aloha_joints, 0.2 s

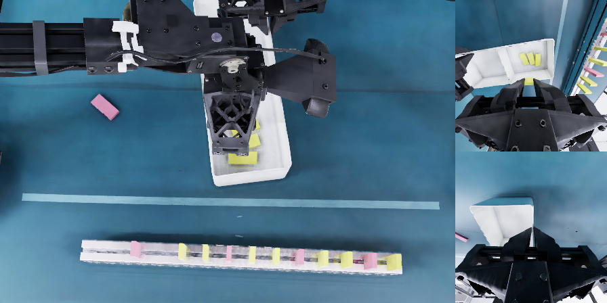R joints -31 32 -10 1 68 52, 246 -49 65, 0 -1 -100, 12 -99 1, 2. L joints 9 22 -8 0 75 10, 78 8 124, 0 -1 -100, -100 2 0, 19. Camera -167 6 798, 27 1 -96, 1 -100 -1
[0.162, 0.390, -0.140, 0.002, 1.303, 0.180, 0.28, -0.537, 0.561, -0.175, 0.017, 1.195, 0.909, 0.03]

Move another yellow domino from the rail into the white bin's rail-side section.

[0.167, 0.454, -0.085, 0.011, 1.190, 0.176, 0.00, -0.535, 0.568, -0.179, 0.017, 1.202, 0.916, 0.00]
